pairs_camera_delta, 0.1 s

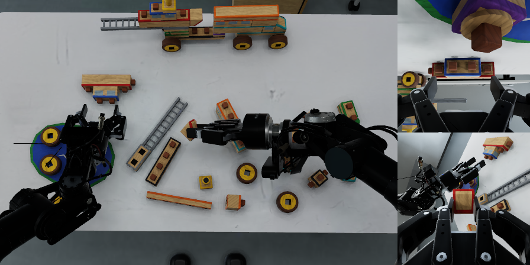R -8 -3 872, -94 -1 35, 34 -23 91, 31. L -247 -62 1010, 2 -70 72, -100 -3 0, 77. Camera 1005, 0 -26 -97

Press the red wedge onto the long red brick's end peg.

R: position x=+0 y=+0 z=+0 rotation rx=+0.0 ry=+0.1 rz=+0.0 grip=-31 | L: position x=+2 y=-6 z=+6 rotation rx=+0.2 ry=+0.3 rz=-0.3 grip=+1
